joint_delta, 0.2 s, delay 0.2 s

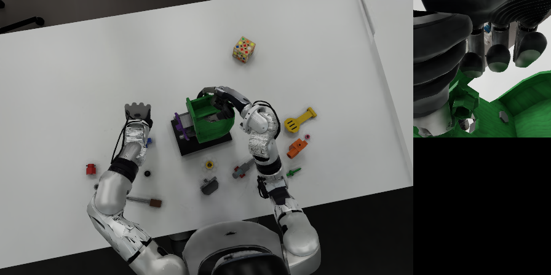R joints -44 -8 5 -8 -43 43 64, 368 3 217, -9 84 -54, -99 -12 -1, 49, tips -11 -70 135, -12 -132 134, 2 -77 89, 16 -82 84, 33 -86 75. L joints -80 51 -104 20 -14 24 -10, 412 180 72, -4 3 -100, 100 -6 -4, 21, tips -4 79 133, -6 113 132, 3 80 84, 18 83 80, 32 84 73. Camera 136 38 864, 24 -4 -97, -17 -99 0

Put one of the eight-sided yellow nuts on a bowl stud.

R500500500500500500500486t500501500i500501500r500500500 L534567585453363485476484t500500500
